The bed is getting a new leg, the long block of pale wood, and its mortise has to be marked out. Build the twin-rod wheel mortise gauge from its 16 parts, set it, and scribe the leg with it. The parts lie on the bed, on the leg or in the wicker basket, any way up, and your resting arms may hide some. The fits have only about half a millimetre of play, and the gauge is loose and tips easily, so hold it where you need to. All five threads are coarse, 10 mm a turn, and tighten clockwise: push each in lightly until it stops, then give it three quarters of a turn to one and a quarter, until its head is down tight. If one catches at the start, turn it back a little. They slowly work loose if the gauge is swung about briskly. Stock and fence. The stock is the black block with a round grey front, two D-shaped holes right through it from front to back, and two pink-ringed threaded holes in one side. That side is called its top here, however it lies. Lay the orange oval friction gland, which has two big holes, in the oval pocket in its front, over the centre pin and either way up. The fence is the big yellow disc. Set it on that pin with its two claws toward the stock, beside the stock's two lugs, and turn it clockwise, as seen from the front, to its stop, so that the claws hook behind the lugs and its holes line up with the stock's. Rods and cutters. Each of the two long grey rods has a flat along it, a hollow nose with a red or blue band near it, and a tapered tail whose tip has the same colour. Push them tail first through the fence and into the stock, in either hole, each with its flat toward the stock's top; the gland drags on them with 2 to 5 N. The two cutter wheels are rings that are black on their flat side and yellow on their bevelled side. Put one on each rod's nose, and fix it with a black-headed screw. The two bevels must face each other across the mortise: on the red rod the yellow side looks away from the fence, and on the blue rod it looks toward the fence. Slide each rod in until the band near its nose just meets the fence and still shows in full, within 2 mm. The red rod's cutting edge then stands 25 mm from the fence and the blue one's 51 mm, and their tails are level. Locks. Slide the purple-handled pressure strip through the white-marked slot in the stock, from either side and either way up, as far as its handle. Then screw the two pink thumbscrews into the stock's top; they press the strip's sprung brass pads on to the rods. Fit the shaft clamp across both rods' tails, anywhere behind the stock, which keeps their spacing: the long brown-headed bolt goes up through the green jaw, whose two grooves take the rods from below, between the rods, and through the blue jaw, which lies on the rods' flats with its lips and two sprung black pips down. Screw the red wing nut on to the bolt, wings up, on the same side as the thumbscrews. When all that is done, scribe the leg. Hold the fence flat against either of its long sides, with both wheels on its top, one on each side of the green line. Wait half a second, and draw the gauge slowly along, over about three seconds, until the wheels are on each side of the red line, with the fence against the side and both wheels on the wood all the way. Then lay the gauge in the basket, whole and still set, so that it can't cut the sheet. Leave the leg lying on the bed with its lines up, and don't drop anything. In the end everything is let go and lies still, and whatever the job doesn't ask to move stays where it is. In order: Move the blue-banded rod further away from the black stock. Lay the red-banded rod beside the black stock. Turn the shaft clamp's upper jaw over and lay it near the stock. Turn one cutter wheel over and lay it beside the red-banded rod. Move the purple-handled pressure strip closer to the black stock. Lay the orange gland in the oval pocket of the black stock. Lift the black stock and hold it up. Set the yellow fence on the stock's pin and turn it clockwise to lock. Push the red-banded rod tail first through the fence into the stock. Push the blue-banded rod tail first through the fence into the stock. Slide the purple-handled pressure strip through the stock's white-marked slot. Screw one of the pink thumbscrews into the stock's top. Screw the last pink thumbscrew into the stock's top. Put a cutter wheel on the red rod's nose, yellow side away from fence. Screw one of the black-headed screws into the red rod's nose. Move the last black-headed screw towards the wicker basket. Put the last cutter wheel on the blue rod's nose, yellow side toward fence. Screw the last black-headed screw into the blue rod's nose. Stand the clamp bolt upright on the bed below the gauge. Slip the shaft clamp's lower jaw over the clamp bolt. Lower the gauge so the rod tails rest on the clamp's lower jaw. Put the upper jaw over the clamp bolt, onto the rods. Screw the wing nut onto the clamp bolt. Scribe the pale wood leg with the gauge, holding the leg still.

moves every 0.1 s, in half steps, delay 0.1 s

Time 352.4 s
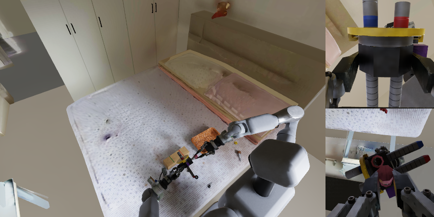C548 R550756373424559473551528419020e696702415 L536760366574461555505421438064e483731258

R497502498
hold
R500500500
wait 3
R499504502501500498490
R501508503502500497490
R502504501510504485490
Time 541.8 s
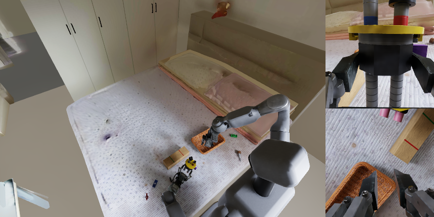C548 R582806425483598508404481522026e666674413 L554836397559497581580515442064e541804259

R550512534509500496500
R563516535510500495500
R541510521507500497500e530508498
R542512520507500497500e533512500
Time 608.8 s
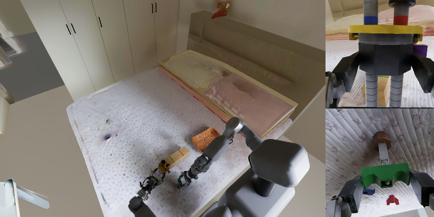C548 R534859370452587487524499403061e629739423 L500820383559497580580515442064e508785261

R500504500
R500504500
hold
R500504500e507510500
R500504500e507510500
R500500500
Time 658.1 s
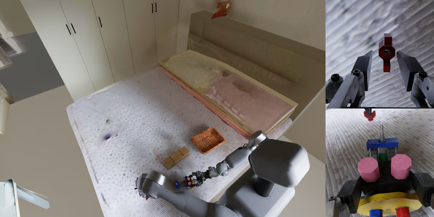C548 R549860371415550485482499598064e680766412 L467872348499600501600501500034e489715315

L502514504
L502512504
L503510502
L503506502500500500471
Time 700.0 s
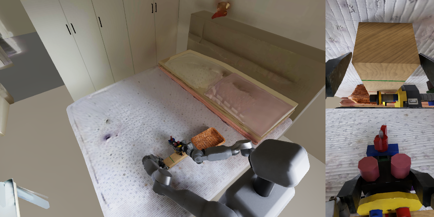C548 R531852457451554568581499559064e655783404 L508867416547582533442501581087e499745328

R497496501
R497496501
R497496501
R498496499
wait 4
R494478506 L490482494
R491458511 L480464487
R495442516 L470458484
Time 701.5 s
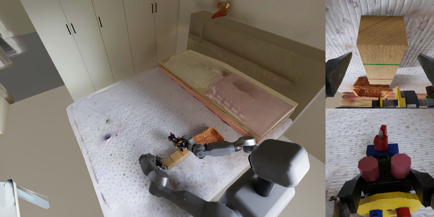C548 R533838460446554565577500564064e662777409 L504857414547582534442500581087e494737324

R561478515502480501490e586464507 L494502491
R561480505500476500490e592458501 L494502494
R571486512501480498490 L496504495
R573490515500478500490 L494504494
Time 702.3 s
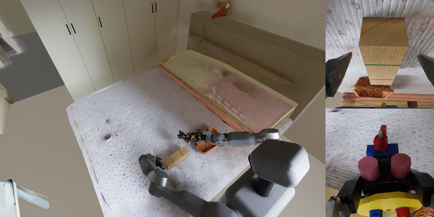C548 R557831464426553542550500587064e695757410 L503857413547582533442500581087e494737324

R576504522501482498490
R575506524500480500490
R574506518500476500490
R574510525501482498490
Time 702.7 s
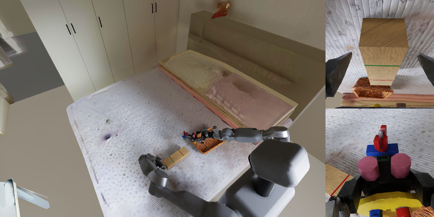C548 R570831465419552528532500595064e704749408 L503858412547582533442501581087e494737324

R574510525500482500490
R573512520500478500490
R574516525501482498490e510502492
R573518527500482500490e503510495
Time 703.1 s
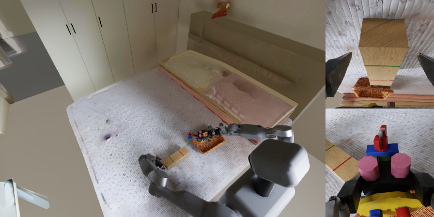C548 R584832467416552513515499599064e707746407 L503858412547582533442501581087e494737324

R572520522499480502490
R569526522500482500490
R566532523500480500490
R563538521499478502490
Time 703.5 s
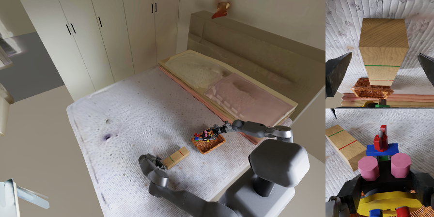C548 R596835469414552501501499600064e707747406 L503858412547582533442501581087e494737324

R552536523500484500490
R535546520
R518550513
R510542504
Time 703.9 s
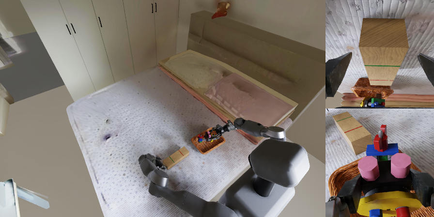C548 R606844472415551490487498599064e699754409 L503858412547582533442501581087e494737324

R507538500
R503532502
R503534499
R503528499
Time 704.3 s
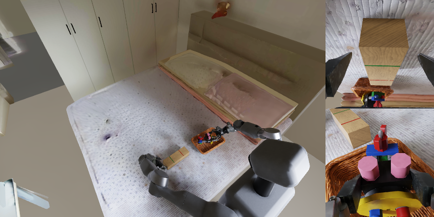C548 R606851472415551490487498599064e695759410 L503858412547582533442501581087e494737324

R503522499
R503516499
R503514499
R503514499
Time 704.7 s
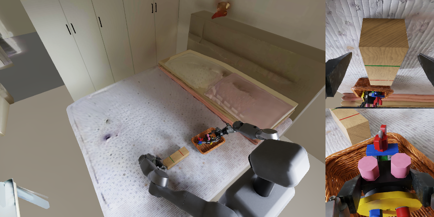C548 R606854472415552490487499599064e692761410 L503858412547582533442501581087e494737324

R503514499e493518493
R503514499e493520493
R502512501
R502508501
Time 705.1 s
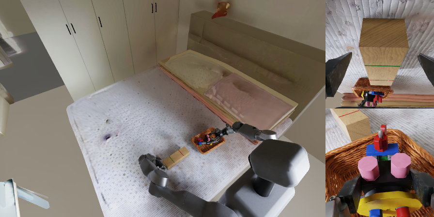C548 R606857472415552490487499599064e691764409 L503858412547582533442501581087e494737324

R503506499
R503504499
R503504499
R503504499
R503504499
R504504498
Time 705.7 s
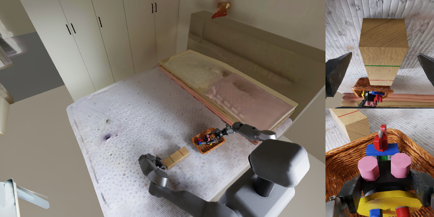C548 R606857472415551490487499599064e690764409 L503858412547582533442501581087e494737324

R504504498
R503504499
R501504498
R501502498
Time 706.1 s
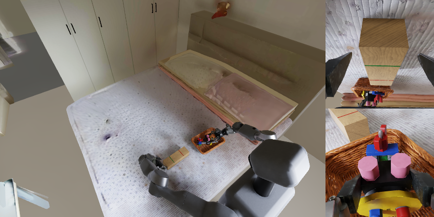C548 R606857472414551490488499599064e690765409 L503858412547582533442501581087e494737324

R501502498
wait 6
R501502498500500500519
R501502498500500500519
R501500498500500500515
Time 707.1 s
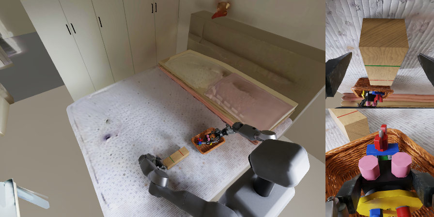C548 R607857472415551490488499599071e690765409 L503858412547582533442501581087e494737324

R499496502500500500506
R501496503
R501498503
R501498503
R498498503
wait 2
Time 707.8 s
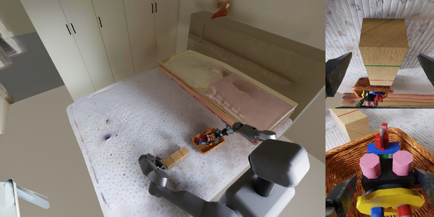C548 R607857472415551490488499599081e691764409 L503858412547582533442501581087e494737324

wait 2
R512472500
R522446502
R532432506
R528432504
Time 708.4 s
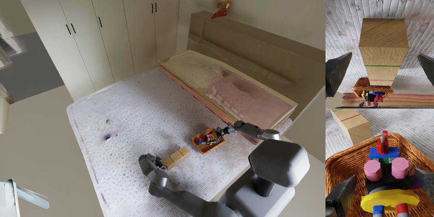C548 R610851472415551490488500599081e695760408 L503858412547582533442501581087e494737324

R527432503
R527430503
R515416502
R503404502
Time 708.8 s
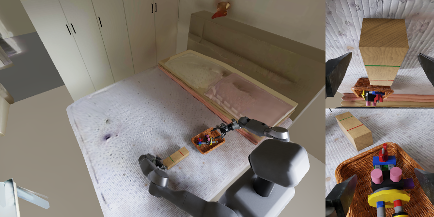C548 R615837473415552490488500599081e704751407 L503858412547582533442501581087e494737324

R497436501
R497474501
hold
hold
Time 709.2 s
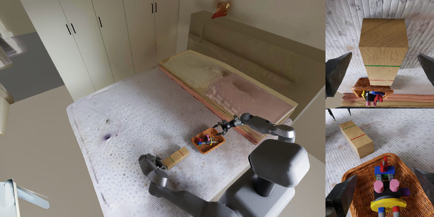C548 R615827473415551490488499599081e708745406 L503858412547582533442501581087e494737324

hold
hold
hold
hold
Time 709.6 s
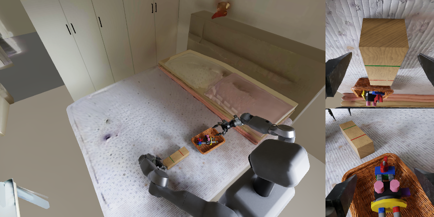C548 R615827473415551490488499599081e708745406 L503858412547582533442501581087e494737324

hold
hold
hold
hold
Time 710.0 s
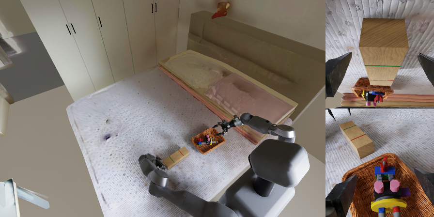C548 R615827473415551490488499599081e708745406 L503858412547582533442501581087e494737324

hold
hold
hold
hold
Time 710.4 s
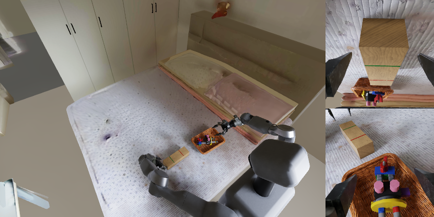C548 R615827473415551490488499599081e708745406 L503858412547582533442501581087e494737324

done
